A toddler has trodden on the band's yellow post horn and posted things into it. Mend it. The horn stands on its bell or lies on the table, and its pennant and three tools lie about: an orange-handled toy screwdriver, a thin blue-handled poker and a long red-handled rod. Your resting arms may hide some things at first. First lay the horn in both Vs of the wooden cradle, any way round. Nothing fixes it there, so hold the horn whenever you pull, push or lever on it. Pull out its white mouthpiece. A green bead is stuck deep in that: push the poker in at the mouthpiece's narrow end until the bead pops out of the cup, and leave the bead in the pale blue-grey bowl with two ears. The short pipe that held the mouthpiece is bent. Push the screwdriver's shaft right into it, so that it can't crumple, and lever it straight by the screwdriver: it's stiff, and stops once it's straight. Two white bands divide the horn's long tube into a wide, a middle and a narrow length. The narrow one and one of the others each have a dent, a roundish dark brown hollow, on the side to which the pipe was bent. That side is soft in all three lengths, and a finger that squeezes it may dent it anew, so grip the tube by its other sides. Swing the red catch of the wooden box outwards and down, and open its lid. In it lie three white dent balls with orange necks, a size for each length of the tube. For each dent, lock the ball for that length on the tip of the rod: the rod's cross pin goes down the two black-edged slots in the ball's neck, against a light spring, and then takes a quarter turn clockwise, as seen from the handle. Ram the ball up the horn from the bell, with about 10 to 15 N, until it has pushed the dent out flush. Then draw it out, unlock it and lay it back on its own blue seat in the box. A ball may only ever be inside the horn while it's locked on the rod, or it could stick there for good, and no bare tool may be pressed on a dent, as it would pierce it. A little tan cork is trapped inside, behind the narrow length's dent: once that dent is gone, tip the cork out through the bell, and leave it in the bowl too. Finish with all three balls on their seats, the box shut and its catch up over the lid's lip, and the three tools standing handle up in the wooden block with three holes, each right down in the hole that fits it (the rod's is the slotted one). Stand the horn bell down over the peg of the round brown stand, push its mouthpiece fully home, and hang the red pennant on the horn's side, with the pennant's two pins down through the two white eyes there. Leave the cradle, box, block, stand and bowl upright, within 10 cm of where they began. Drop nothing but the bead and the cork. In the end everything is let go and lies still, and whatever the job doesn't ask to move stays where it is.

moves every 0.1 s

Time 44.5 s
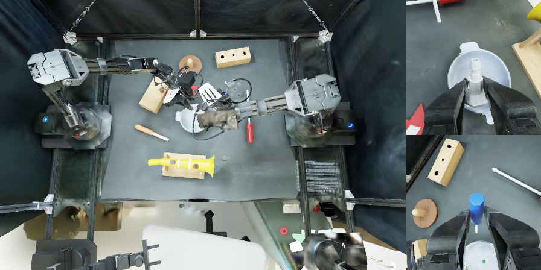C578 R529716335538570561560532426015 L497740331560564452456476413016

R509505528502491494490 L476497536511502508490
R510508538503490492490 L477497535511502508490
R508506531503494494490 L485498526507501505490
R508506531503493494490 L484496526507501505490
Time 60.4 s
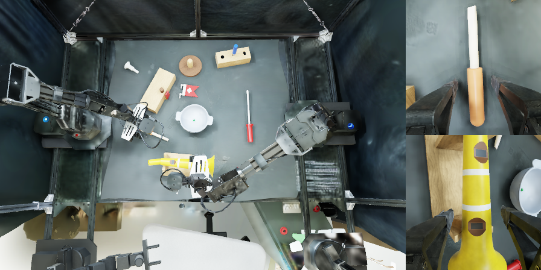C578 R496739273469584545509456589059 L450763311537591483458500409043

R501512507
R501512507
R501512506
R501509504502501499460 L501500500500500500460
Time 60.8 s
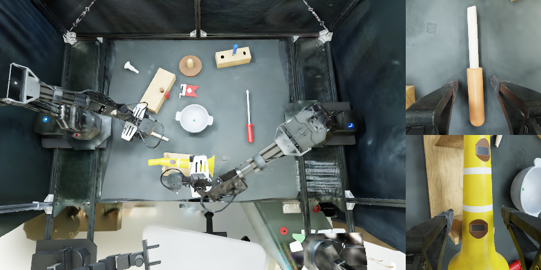C578 R496741274470584546509455589053 L450763311537591483458500409036

R500506504501501500460 L501500500500500500460
R500503502501500500460 L501500500500500500472
R500503501500500500461 L501500500500500500482
R500503501500500500461 L501500500500500500482
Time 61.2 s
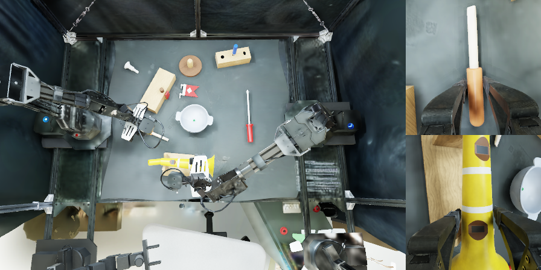C578 R496741274470583546509454588039 L449763311537591483458500409019

R500503501500500500461 L501500500500500500482
R501502501
R500502502
R500503501
R500503501
R500503501 L501493500
R500503501 L501487500
R500503501 L502473497500500500490
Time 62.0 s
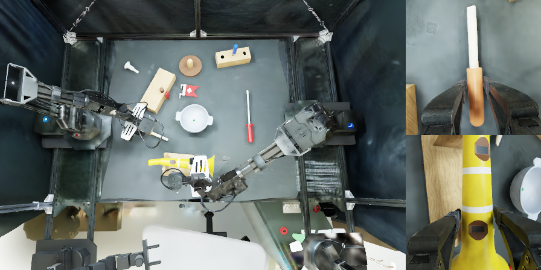C578 R496741274470583546509454588039 L449761311536592483459499409019

R500503501 L502463495499500501490
R500503501 L499463484500499507490
R500503501 L495468476501497513490
R500503501 L495478477502499512490
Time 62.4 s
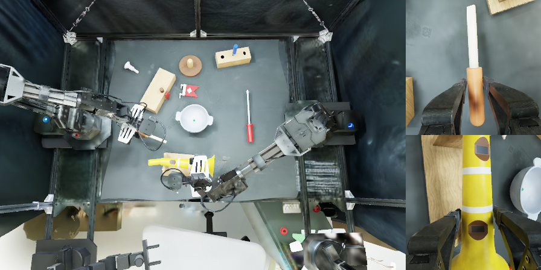C578 R496741274470583546509454588039 L448750304527595483462494408019

R500503501 L492477479505497511490
R500503501 L489475479506493511490
R500503501 L489478481506495509490
R500503501 L488478480507494508490
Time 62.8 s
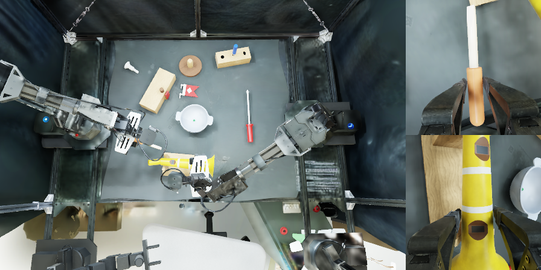C578 R496741274470583546509454588039 L443743297514598490470494405019

R500503501 L486476479509490508490
R500503501 L489480482508492507490
R500503501 L487481481508493506490
R500503501 L483480480508490506490
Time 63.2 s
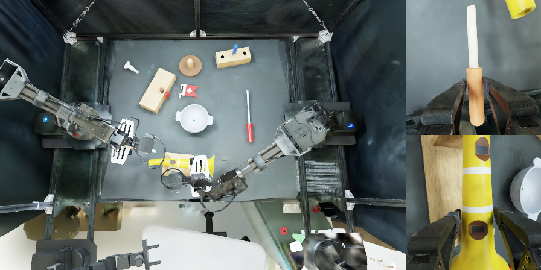C578 R496741274470583546509454588039 L438737289505600500482501402019

R500503501 L481479478508490506490
R500503501 L484478475508491504490
R500503501 L488480477508491502490
R500503501 L491482479508492501490
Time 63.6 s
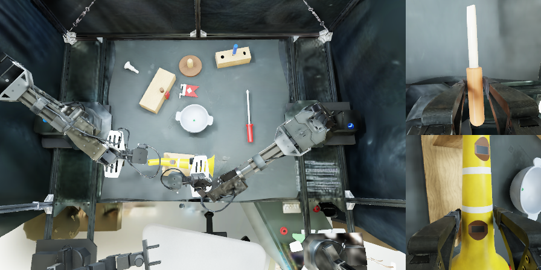C578 R496741274470583546509454588039 L432730280498600509493509401019

R500503501 L493485483506493501490
R500503501 L497489490504495500490
R500503501 L502491492504496499490
R500503501 L505493492504496498490
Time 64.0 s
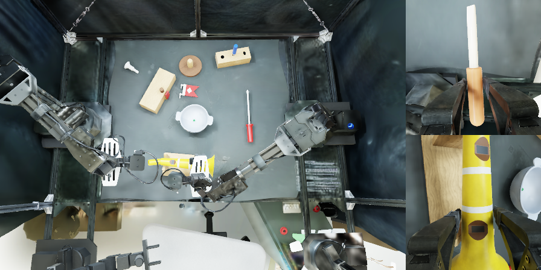C578 R496741274470583546509454588039 L430727276496599514499514401019

R500503501 L505494491503497497490
R500503501 L505494492502497497490
R500503501 L505494493502497497490
R500503501 L505494494503497497490
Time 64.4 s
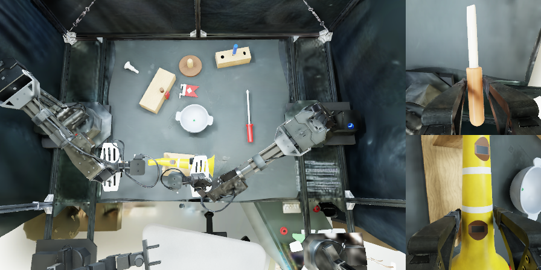C578 R496741274470583546509454588039 L431726273498599517502517401019

R500503501 L504495494503497498490
R500503501 L504495496502498498490
R500503501 L504496499
R500503501 L503496500
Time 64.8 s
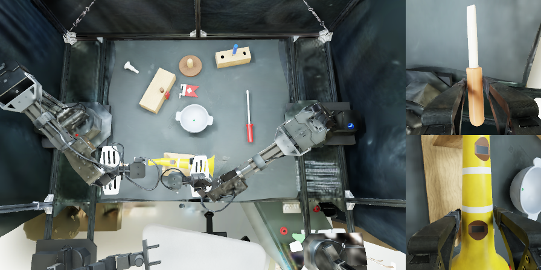C578 R496741274470583546509454588039 L432726271498598518503518402019

R500503501 L503496501
R500503501 L502497501
R500503501 L502497501
R500503501 L502497501
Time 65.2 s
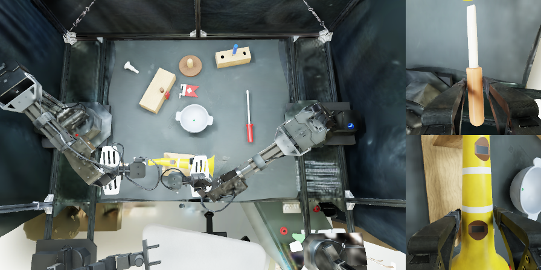C578 R496741274470583546509454588039 L432726271499598519504519402019

R500503501 L501497501
R500503501
R500503501
R500503501
R502507501500501498490 L503500501
R504511501499501497490 L506502501
R505513500499501496490 L505502501
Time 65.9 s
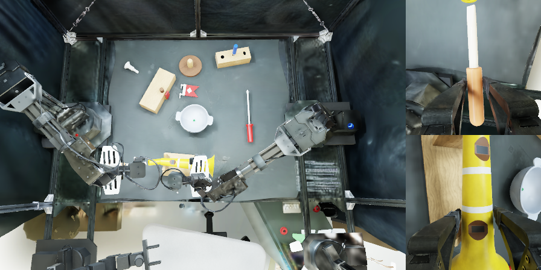C578 R496741274470583546509454588039 L433725271500598519504519402019

R506515500499501496490 L504502501
R507518501499501495490 L502502501
R508520500499501495490 L502502501
R509522500499502494490 L502502502
R510525500499502493490 L501502502
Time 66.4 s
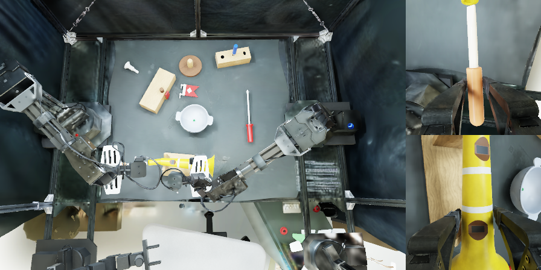C578 R496741274470583546509454588039 L433725271500598519505519402019

R510524499499501494490 L501502501
R511524499499501493490
R510524500499502494490
R510524499499501494490
R511524499499501494490
R511524499499501494490
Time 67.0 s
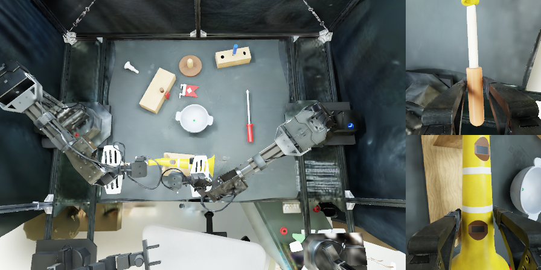C578 R496741274470583546509454589039 L433726271499598519504519402019

R510524500499502493490
R510523499499502493490
R510523499499501494490
R510523499499501494490 L501501500
R510524499499501493490 L502502500500499499490
R510524500499502493490 L502502501
R510523499499502494490 L502502501
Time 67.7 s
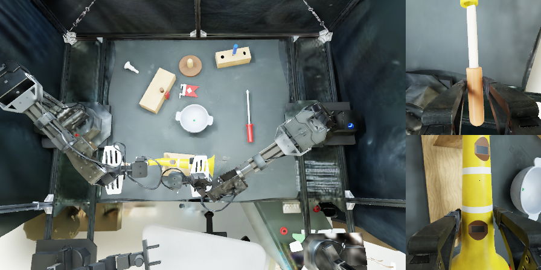C578 R496741274470583546509455589039 L434726271500598519505519402019

R510523500499502494490 L502502501
R510523499499501494490 L502502502
R510524499499501493490 L502502501
R510524500499501493490 L502502502
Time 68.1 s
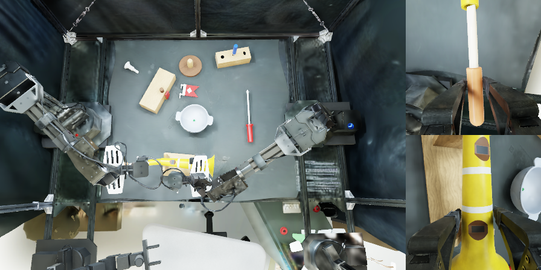C578 R496741274470584546509455589039 L435726271500598519505519402019

R510524499499502494490 L504502502
R510524499499502494490 L505503501
R510523499499501494490 L505503502
R510524499499501493490 L504501501
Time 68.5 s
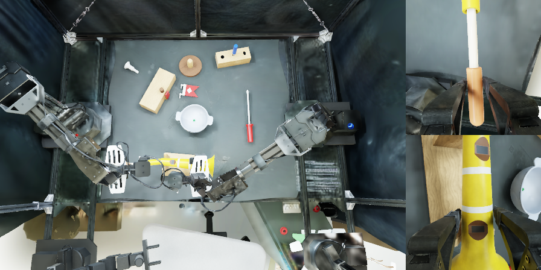C578 R496741274470584546509455589039 L436727272500598519506519402019

R510524500499501493490
R510524499499502494490
R510524500499502493490
R510524499499501493490
R510523500499502494490
R510524500499502493490
R510524500499501493490 L506503500
R510523500499502494490 L511505501
R510524499499501494490 L513505501
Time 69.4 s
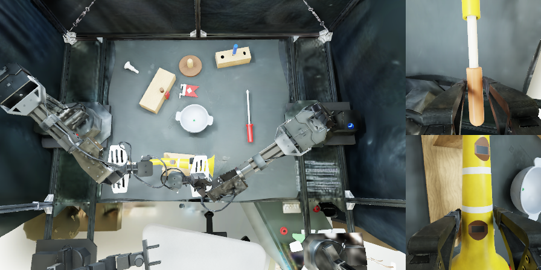C578 R496741274470584546509455589039 L438728272500598519505519402019

R510524500499501493490 L512504502
R510524500499501493490 L510504501
R510524500499502493490 L509504501
R510524500499502493490 L510503501
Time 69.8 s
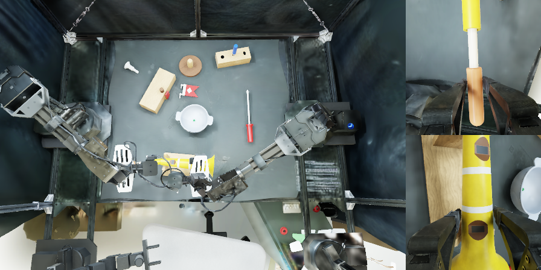C578 R496741274470584546509455589039 L441730273500598519505519402019

R510523500499502494490 L507502501
R510523500499501494490 L508503501
R510524499499501493490 L509503501
R510524500499501493490 L508503501
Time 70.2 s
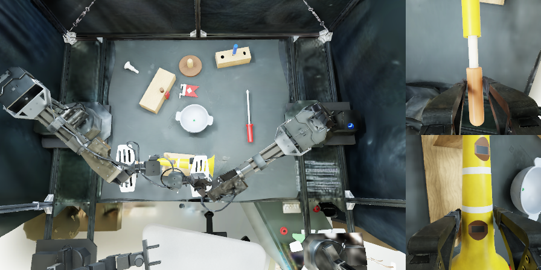C578 R496741274470584546509455589039 L443731273500598519505519402019

R510524500499502494490 L505501501
R510524500499502494490 L503500501
R510524500499501493490 L503500500
R510524500499501493490 L503500500
R510524500499502494490 L503500500
R510524500499502493490 L503500501
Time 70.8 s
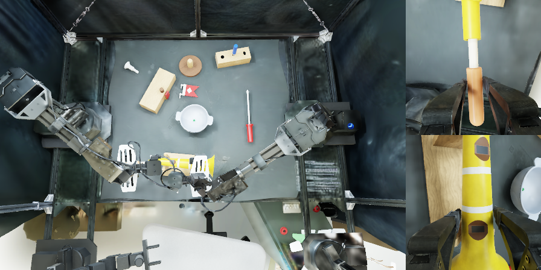C578 R496741274470584546509455589039 L444731273500598519505519402019

R510524500499501493490 L502500500
R510524500499502494490
R510524500499502493490
R510524500499501493490
R510524500499501493490 L500502501500502496490
R510524500499502494490 L498505504500504493490
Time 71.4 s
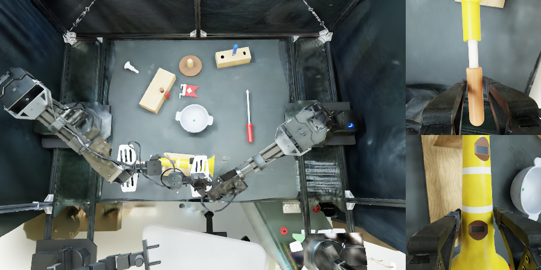C578 R496741274470584546509455589039 L444731273501598519505519402019

R510524500499502494490 L497508505499506490490
R510524500499501493490 L497510506500507488490
R510524500499501493490 L497513507500508488490
R510524500499502494490 L497514508501508489490
